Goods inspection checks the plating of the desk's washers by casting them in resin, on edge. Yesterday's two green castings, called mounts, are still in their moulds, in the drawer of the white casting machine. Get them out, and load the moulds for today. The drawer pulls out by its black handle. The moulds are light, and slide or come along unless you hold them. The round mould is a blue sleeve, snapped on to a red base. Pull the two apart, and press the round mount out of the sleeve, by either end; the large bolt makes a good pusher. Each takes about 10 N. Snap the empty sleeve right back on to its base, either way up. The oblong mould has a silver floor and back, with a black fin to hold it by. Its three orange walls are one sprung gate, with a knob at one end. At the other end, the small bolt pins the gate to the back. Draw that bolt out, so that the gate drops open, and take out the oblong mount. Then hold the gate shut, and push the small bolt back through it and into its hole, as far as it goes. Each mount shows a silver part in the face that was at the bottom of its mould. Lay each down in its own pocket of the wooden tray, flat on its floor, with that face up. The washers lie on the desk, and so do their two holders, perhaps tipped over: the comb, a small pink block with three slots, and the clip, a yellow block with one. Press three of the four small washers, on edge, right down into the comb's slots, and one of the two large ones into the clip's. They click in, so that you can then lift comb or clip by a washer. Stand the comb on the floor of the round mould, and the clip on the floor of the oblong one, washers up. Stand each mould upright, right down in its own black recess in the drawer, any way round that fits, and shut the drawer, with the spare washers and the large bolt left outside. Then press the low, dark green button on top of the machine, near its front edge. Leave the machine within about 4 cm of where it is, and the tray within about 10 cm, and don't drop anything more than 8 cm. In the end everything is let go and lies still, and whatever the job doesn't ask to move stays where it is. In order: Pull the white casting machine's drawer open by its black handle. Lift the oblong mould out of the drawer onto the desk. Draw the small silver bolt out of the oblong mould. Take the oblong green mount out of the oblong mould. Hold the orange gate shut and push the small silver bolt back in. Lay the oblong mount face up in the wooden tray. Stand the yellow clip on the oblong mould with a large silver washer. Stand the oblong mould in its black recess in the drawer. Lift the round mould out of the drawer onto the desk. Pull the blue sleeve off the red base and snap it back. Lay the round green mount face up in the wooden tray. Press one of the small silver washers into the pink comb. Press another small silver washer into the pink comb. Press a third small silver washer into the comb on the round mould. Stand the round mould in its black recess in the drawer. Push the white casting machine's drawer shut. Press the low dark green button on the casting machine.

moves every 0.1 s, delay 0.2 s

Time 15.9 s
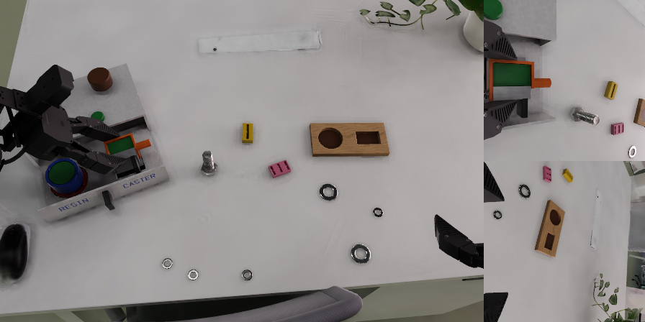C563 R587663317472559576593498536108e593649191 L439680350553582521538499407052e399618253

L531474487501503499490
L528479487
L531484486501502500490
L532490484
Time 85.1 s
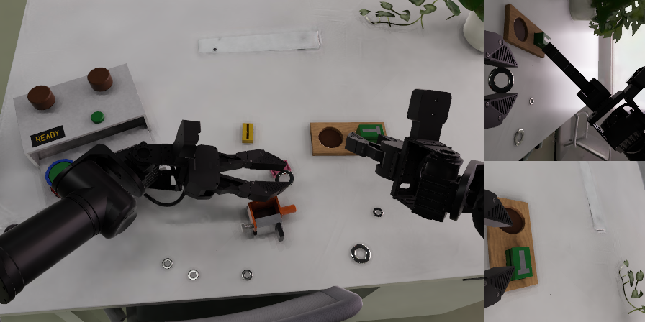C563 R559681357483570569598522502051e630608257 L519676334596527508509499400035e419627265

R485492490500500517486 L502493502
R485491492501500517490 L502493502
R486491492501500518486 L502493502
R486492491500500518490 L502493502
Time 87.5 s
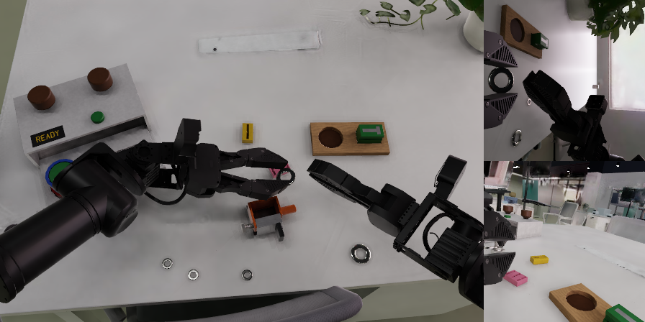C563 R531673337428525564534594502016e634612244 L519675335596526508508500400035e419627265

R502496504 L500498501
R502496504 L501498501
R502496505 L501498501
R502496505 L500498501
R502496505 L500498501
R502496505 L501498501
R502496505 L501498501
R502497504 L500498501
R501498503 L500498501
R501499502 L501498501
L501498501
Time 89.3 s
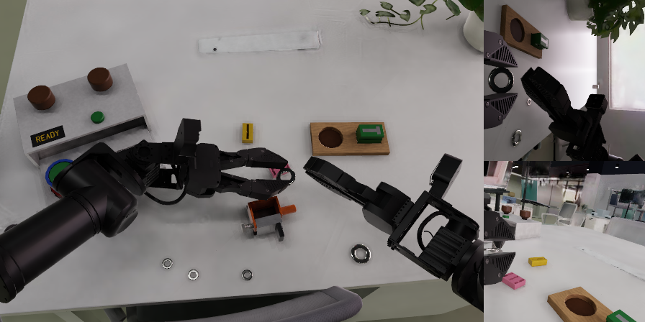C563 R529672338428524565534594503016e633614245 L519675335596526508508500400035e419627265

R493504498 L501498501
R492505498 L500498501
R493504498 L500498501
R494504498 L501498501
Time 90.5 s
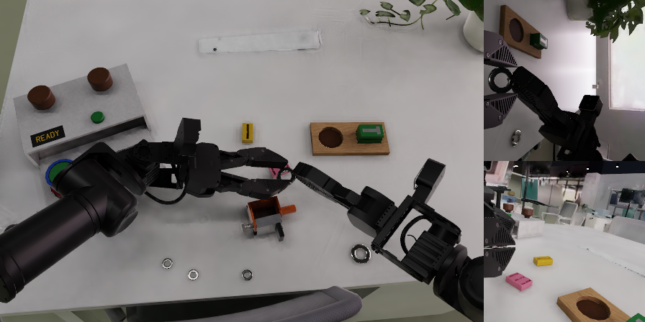C563 R524675338428525565535594503003e630619247 L519674335596526508508500400035e419627265

R498500498
R498500498
R498500498
R498500498
R498500498
R498500498
R498500499
R498500499
R498500499
R498500499
R498500499
R499500499
R499500499
hold
R499500499 L500500500500500500519
L500500500500500500519
L500500500500500500516
R503500502 L498501500500500500507
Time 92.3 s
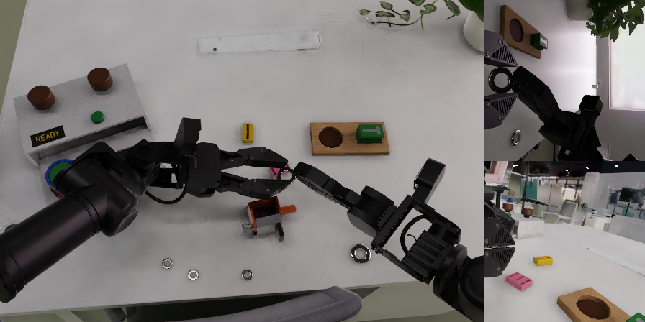C563 R524675337428525565534594502002e630619247 L519674335596526508508500400041e419627266

R504500503 L498502499
R504500503 L499502499
R504500503 L499502498
R504500503 L499502498
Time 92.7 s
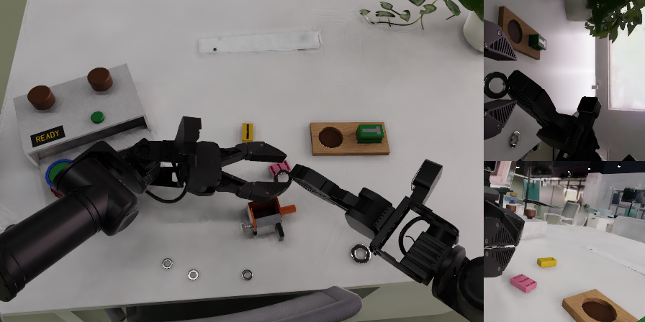C563 R523675337427525564534594502003e630619247 L519674335596526508509500400052e419627266

R504501503 L492504498
R504501503 L485507498
R498502507501502492498 L480510498
R493503511501502484498 L480510498
R488497511501501485498 L473501497
R490497511502501487498 L466494497
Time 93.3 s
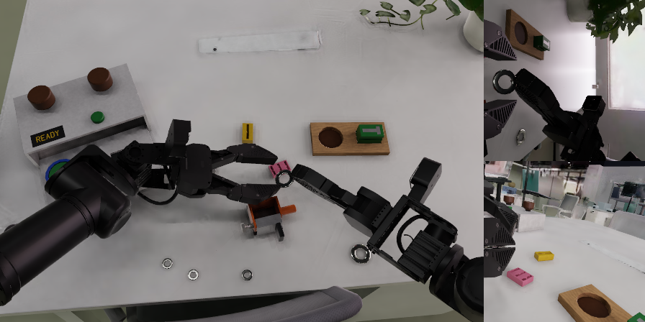C563 R523677338431531565543591501003e629620248 L515676335596525508508501400052e417627264

R492498510501501489498 L466491498
R492499509501501489498 L468489497
R492498510501501488498 L466489496
R491499509501501489498 L467490497
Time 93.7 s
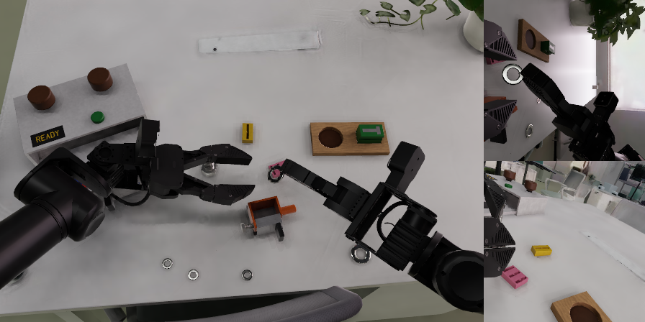C563 R519677341439544567559580501003e625622253 L502673334596526508509500400052e411625261

R492498511501501488498 L468490497
R492501510501501487498 L466489496
R492498511502501489498 L467489497
R492500510501501489498 L467489497
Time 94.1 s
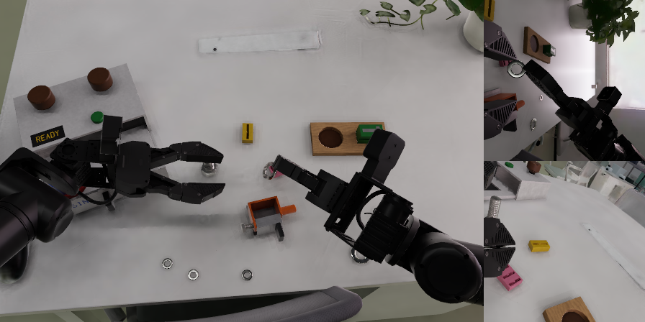C563 R516678344449554567573568501003e620624258 L489669333596526508508500400052e404621257

R493500511500501487498 L467489497
R492499511501501488498 L467490498
R491498513502501486498e476507516 L480495499
R490501512501501483498e470507519 L493500499
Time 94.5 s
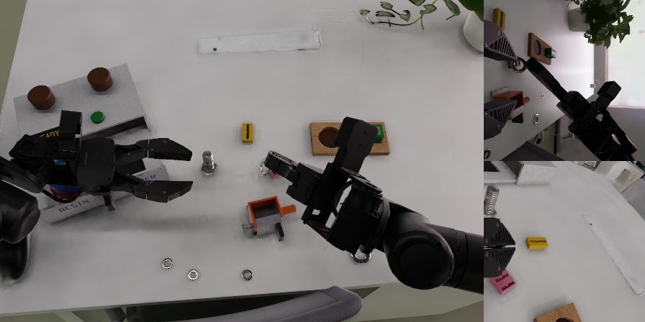C563 R512679347460561568584554501003e612625265 L476664331596525508508500400052e399618254

R487499514501502483498 L499501498
R487498516501502483498 L499501498
R491498510501501490498 L499501498
R494497510501501491498 L499501498
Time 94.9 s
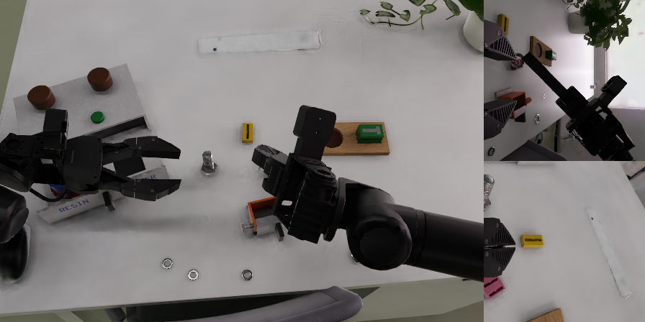C563 R508680350477569569595532500002e601627272 L472663332596526509509500400052e398617253

R497502509500501488498 L499501498
R492499510501501490498 L499501498
R496499507501501494498 L500501499
R498499505501501495498 L500501499
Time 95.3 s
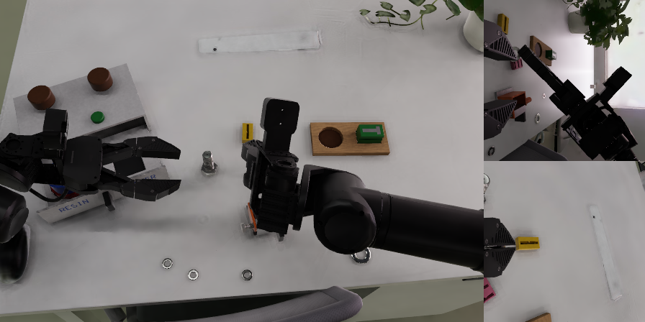C563 R505680353489571570599517499003e591626278 L472663332596526508509500400052e398617253

R499500506501501493498
R496500507500501493498
R496499507500501493498
R497499507501501493498
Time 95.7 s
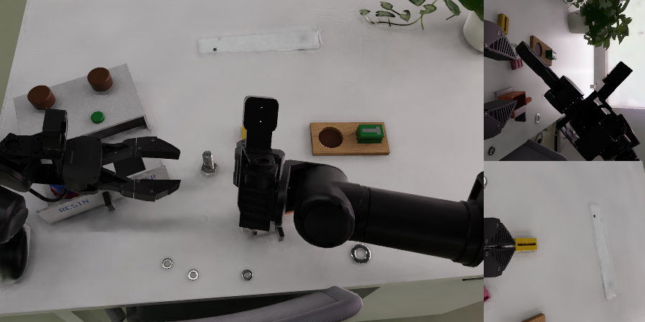C563 R503681355495571570600508499003e585625281 L472663331596526508509500400052e398617253

R498500505501501495498
R500500503
R502499503
R503499503
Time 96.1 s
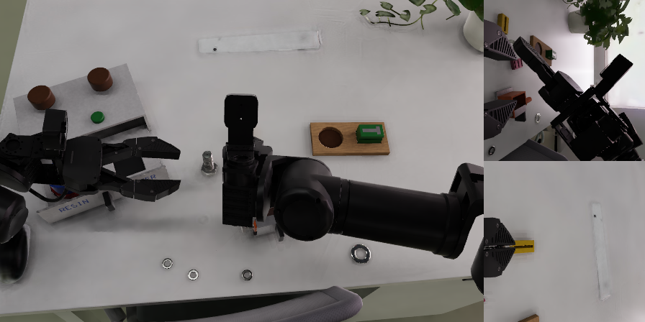C563 R502681356501571571600500498003e579624283 L472663331596526508508500400052e398617253

R503499502
R502499502
R502499502
R502499502
R502499502
R502499502
R502499502
R501499501
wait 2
R501499515
R502498529
R502497522
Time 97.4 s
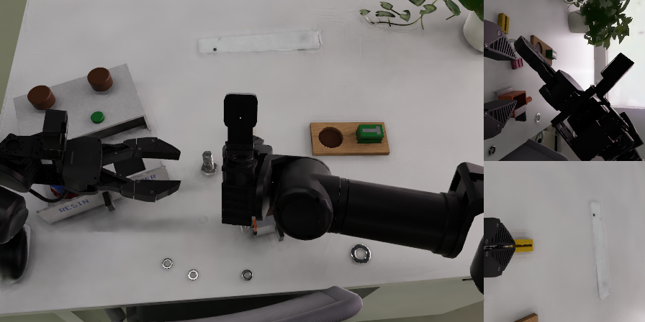C563 R502681357502571571600499498003e579623283 L472663331596526508508500400052e398617253

R501497519
R499499520
R501497522
R500498513
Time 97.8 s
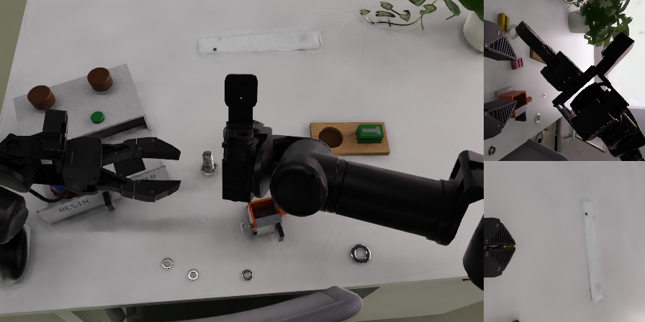C563 R502680367502570571600499498002e576621285 L472663331596526508508500400052e398617253

R500502504
R499506500
R499506499
R499506498
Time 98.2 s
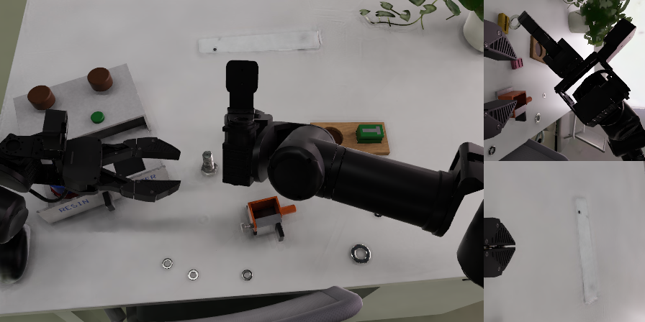C563 R503680372502570571600499497003e574619286 L472663331596526508508500400052e398617253

R499504499
R499503499
R499502499
R499502499
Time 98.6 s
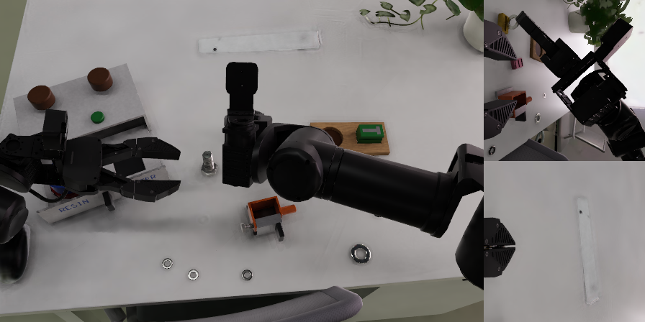C563 R503681372502570571600499497003e574620286 L472663331596526508508500400052e398617253

R499502499
hold
R500502499
R500503499
R500505499
R500506499
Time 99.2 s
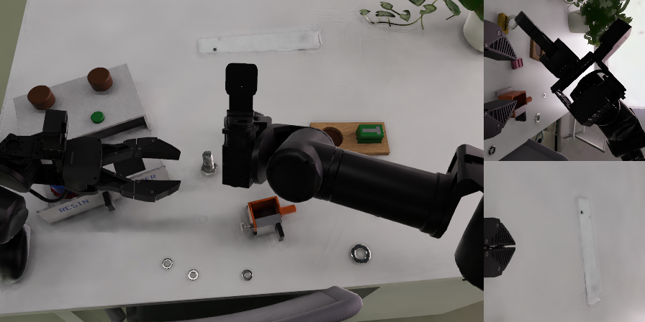C563 R503681371502570571600499498003e574620286 L472663331596526508508500400052e398617253

R501507499
R501507500
R500505500
R500505499
